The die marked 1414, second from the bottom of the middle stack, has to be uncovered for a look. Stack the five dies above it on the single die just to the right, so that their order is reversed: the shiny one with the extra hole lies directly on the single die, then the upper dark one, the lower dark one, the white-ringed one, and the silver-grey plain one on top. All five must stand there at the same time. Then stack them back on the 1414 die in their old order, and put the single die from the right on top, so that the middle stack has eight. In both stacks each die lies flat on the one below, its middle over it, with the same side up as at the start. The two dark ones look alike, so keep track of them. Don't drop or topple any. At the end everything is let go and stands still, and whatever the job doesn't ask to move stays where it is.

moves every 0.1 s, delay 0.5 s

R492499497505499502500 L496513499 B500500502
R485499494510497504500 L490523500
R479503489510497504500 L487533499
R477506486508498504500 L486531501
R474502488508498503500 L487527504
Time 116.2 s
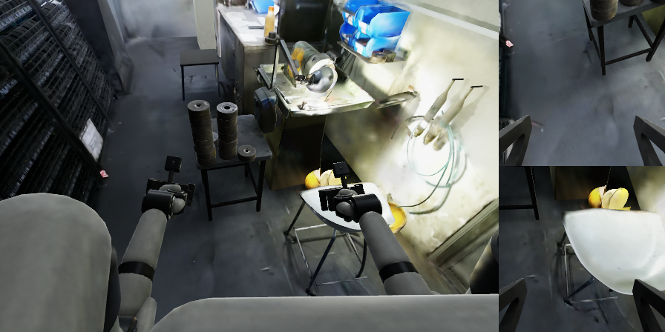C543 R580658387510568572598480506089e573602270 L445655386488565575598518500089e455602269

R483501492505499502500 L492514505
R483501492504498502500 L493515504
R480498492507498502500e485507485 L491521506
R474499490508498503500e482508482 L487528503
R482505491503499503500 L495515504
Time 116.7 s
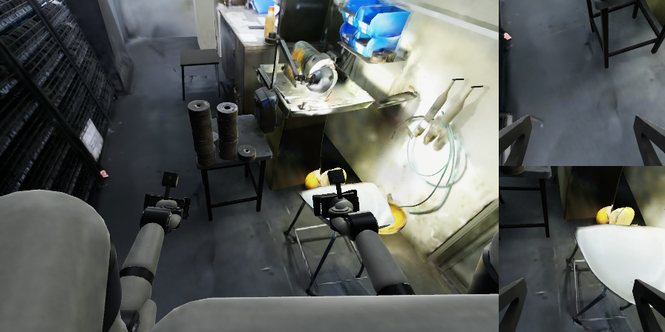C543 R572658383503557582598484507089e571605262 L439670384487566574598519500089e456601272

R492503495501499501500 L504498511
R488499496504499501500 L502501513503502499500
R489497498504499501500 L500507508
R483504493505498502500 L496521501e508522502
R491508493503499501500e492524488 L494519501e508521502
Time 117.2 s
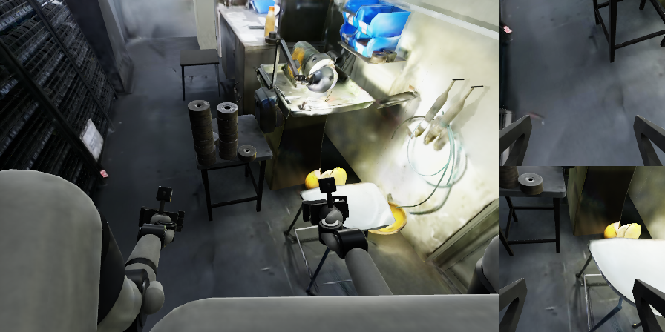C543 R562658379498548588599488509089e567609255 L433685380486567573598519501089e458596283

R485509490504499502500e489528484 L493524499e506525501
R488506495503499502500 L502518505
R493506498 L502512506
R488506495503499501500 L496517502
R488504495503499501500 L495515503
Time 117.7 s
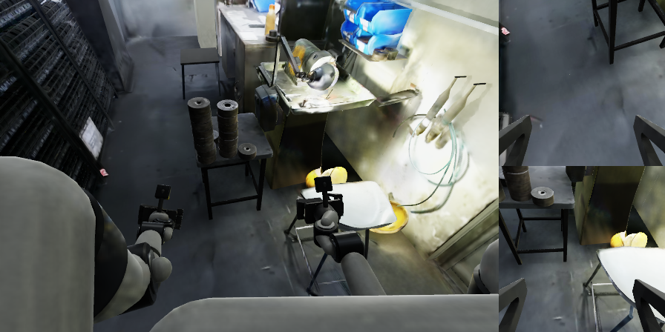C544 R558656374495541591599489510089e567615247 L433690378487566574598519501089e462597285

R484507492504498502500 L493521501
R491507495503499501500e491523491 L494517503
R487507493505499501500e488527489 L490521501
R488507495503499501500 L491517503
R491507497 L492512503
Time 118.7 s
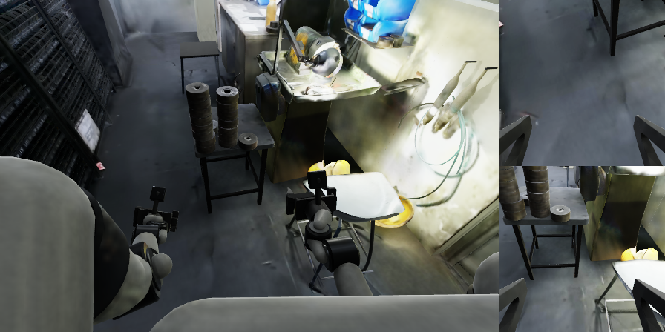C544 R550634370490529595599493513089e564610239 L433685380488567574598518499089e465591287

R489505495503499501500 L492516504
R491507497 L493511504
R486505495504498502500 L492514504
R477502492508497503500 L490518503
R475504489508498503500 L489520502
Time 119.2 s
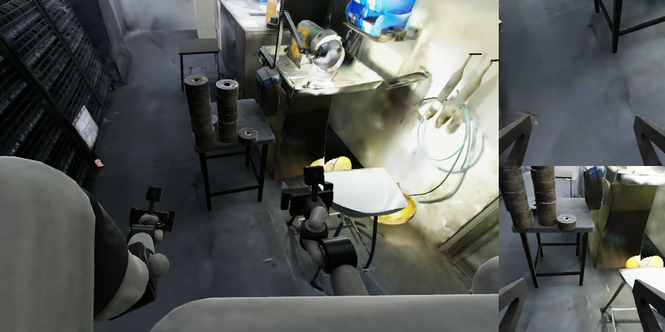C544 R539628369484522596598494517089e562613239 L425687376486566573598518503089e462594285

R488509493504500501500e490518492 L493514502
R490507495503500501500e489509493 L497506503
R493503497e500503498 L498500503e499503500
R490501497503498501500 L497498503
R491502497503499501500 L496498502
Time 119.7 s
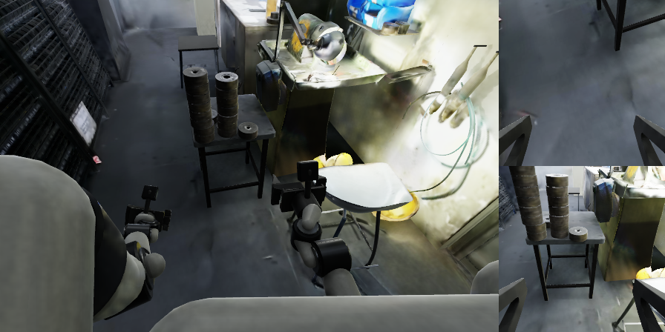C544 R530620363484512598599498517089e554615232 L422688377488566574598518499089e457595285

R491504497e504501500 L497498502e500501500
R494504497501499500500 L499498503
R493503497502499500500 L500499502
R494503498e504501501 Le500501500
R494504498
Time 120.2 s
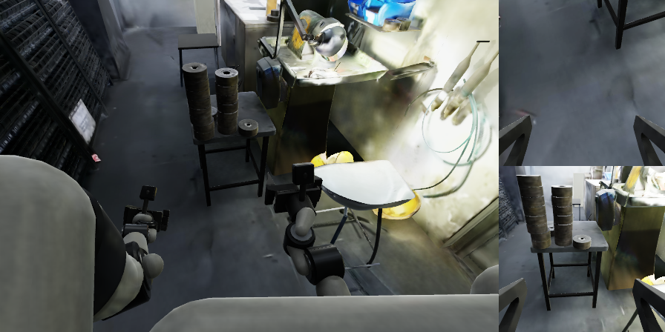C544 R527613362482506598598499518089e555610231 L422683377487566574598518501089e458591285

R494503498501499500500
R494502499e503501502 Le500501500
R495503498501499500500
R496503499e504501502 Le500501500
R495504499501500501500
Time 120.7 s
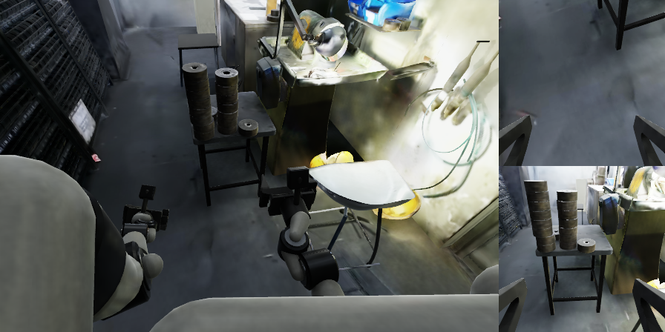C544 R524613361482503598598499519089e556610231 L421683378487566574598518501089e458591285

R497503499
R497503499
R499502500
R499502500
R499502500
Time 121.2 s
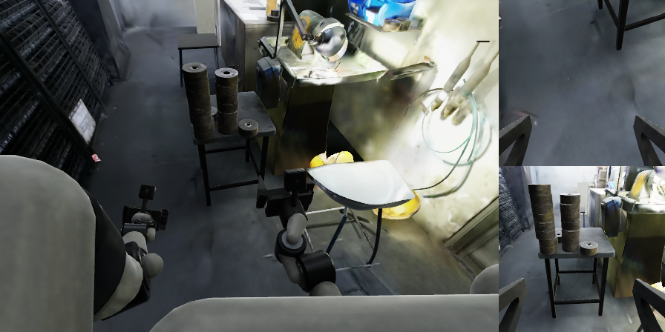C544 R522613360481500598598500519089e557610231 L421683378487566574598518501089e458591285

R499502500
R500502500
R500502501
R500502501
R500502500
R500502500
R500502500
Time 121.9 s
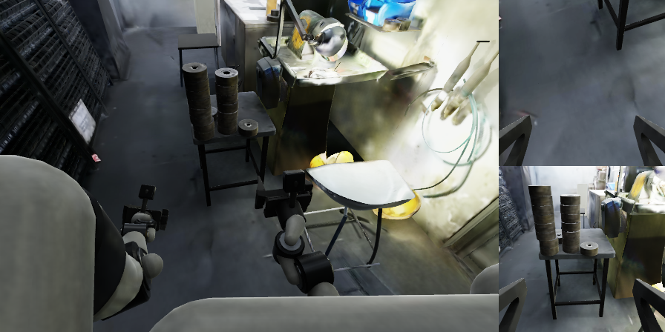C544 R522613360481500598598500519089e557610231 L421683378487566574598518501089e458591285

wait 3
B505501500
B510503500
B514504501
B518505501
B518505501
B519505500
B519505500
B519505501
B519505501
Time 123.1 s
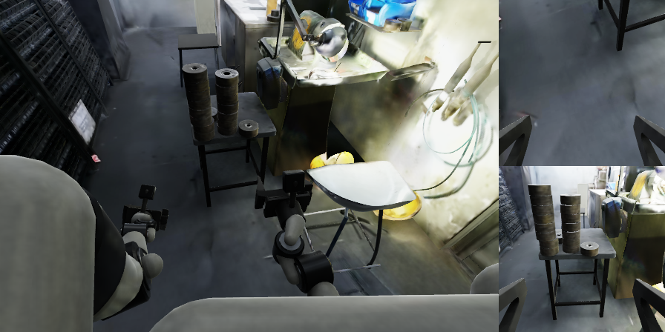C544 R520612359481500598598500519089e554610230 L419682377488566574598518500089e455591285

B518505501
B518505501
B518505501
B518506500
B519506500
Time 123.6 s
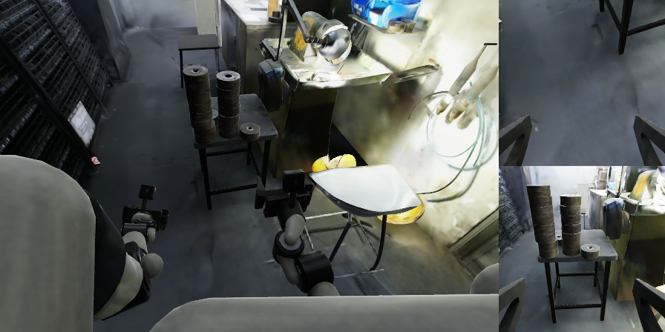C544 R521614360481500598598500519089e555611231 L420683379488566574598518500089e457592286

B519506501
B519505501
B519505501
B518505501
B518505500
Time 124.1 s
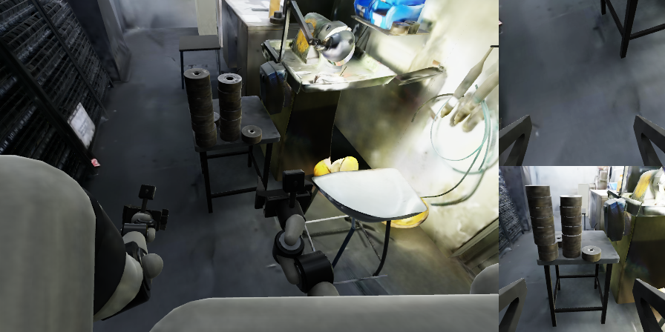C544 R520613361481500598598500519089e554610232 L419682379488566574598518500089e456591286

B518505500
B519505501
B519505501
B519506501
B519506501
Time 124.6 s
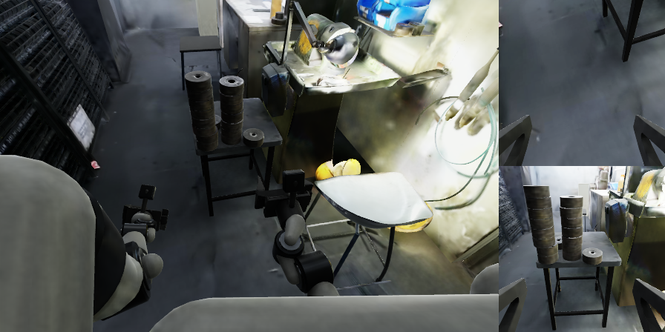C544 R520616362481500598598500519089e555613233 L419685380487566574598518501089e456594287

B518506501
B518505500
B518505500
B518505501
B519505501
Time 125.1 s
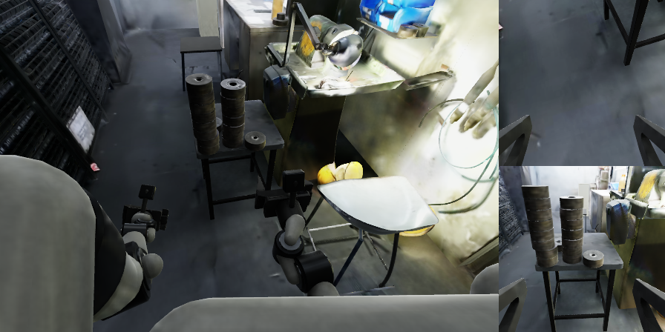C544 R522614360481500598598500519089e557611231 L421683378487566574598518501089e458592285

B519505501
B519505501
B519505501
B518505501
B518506500
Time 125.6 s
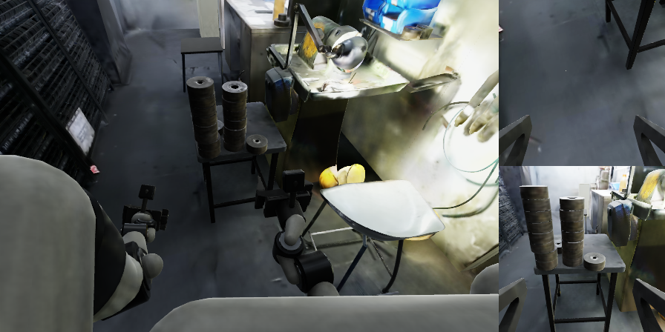C544 R519613362480500598598500520089e555611233 L418683379487566574598518501089e456592287

B518506500
B519506501
B519505501
B519505501
B519505501
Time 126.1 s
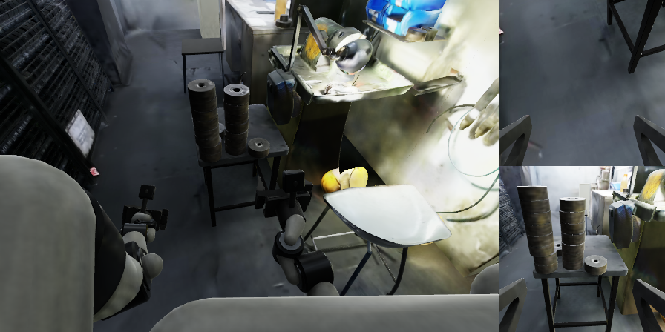C544 R521614362482500598598500518089e553611233 L420684382489566575598518499089e456592289

B518505500
B518505500
B518505501
B519505501
B519505501
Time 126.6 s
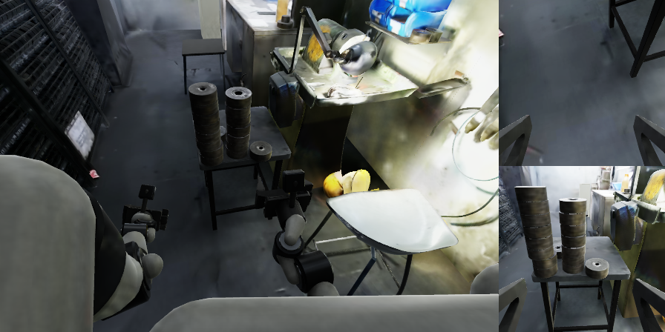C544 R521613360482500598598500518089e555610231 L420682379488566574598518500089e456591286

B519506501
B519506500
B518506500
B518505501
B518505501
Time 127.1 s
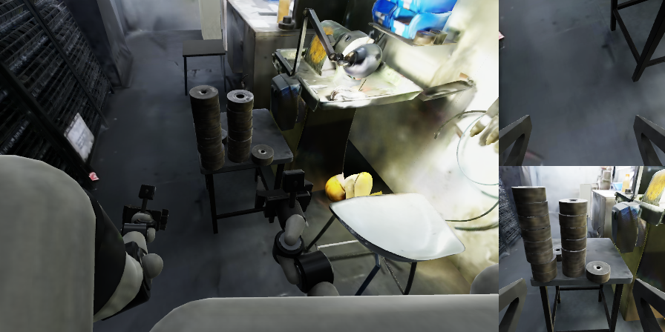C544 R521613361481500598598500519089e556610232 L421682379487566574598518501089e458591286

B519505501
B519505501
B519505501
B519505500
B518505500
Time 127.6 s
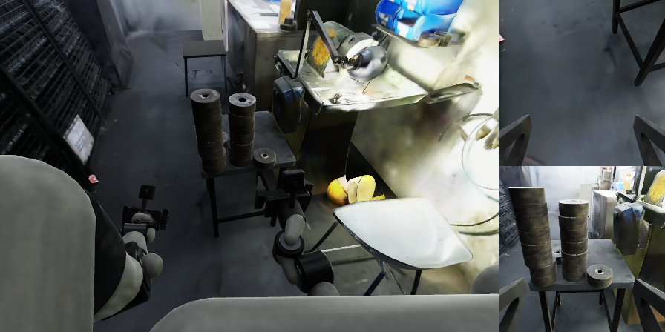C544 R521614361482500598598500518089e555611232 L421683379488566574598518500089e457592287

B518505501
B518506501
B519506500
B519506501
B519505501
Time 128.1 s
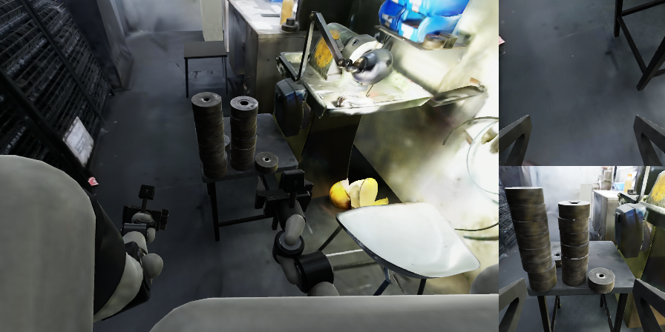C544 R518617356481500598598500519089e554614228 L418687374487566574598518501089e455596281

B519505501
B518505501
B518505500
B518505500
B519505501
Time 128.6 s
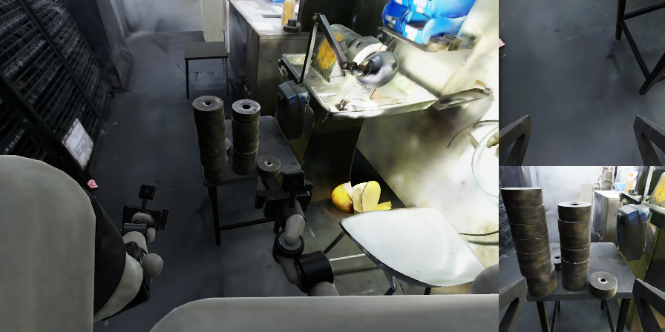C544 R523614359481500598598500519089e557611230 L423684378488566574598518500089e459592285

B519505501
B519505501
B519506501
B518506501
B518506501
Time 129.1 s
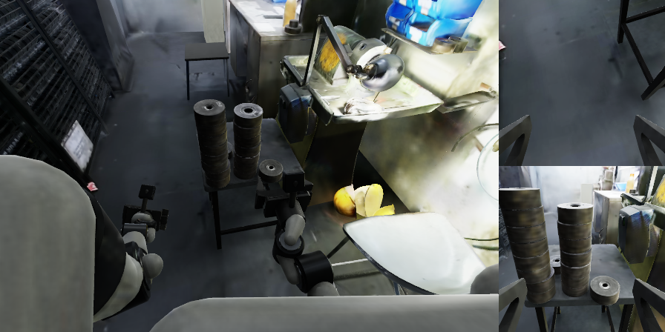C544 R516616361481500598598500519089e550614232 L415686379487566574598518500089e452595286

B518505500
B519505500
B519505501
B519505501
B519505501
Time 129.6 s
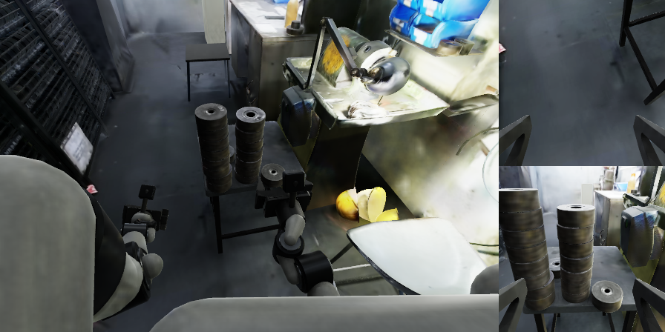C544 R521614359481500598598500519089e556612230 L421684378488566574598518500089e457593285

B518505501
B518505501
B518506500
B519506500
B519506501
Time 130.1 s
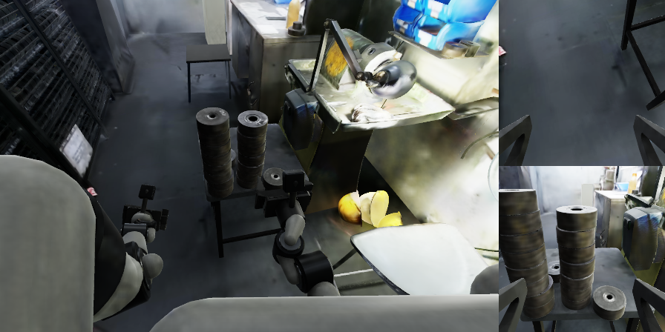C544 R520615359482500598598500518089e554612230 L420684378488566574598518500089e456593285

B519505501
B519505501
B518505501
B518505501
B518505500
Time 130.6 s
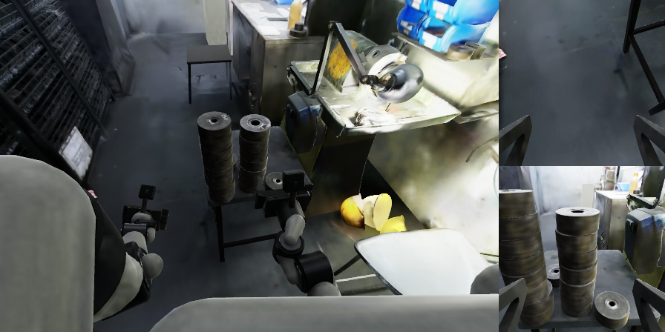C544 R527614360481500598598500519089e561611231 L426683378487566574598518501089e463592285

B519505500
B519505501
B519505501
B519506501
B518506501
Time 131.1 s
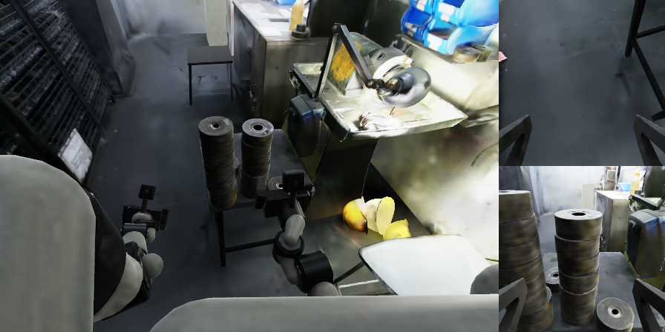C543 R521613361482500598598500518089e554610232 L420682380488566574598518500089e456591287

B518506500
B518505500
B519505501
B519505501
B519505501
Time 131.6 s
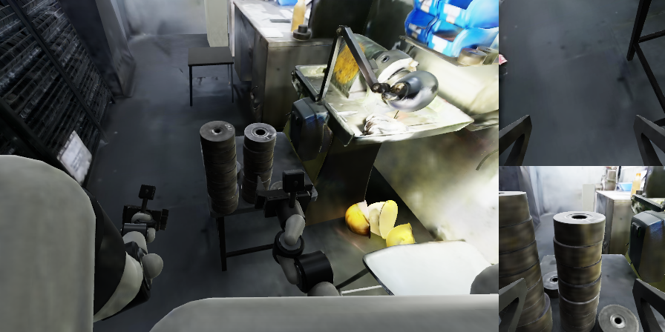C544 R521615360482500598598500518089e555612230 L421684378488566574598518500089e457593285

B519505501
B518505501
B518505501
B518505500
B519505500
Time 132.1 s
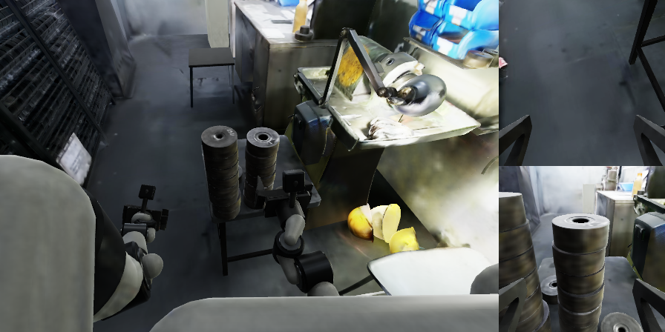C544 R522613361481500598598500519089e556610231 L421682379488566574598518500089e457591286

B519506501
B519506501
B514504500
B509503500
hold
